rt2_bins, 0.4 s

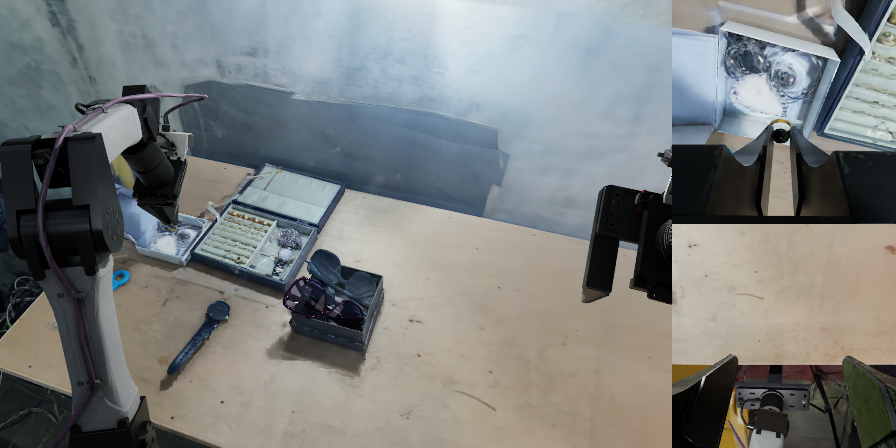R 278 -272 317, 48 2 -88, 2 -100 -1, 87. L 401 430 80, 30 7 -95, 22 -98 0, 13. Camera -85 -79 717, 65 24 -72, 34 -94 0

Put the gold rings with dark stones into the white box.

0 128 128 128 128 128 128 0 127 144 95 128 129 137 255
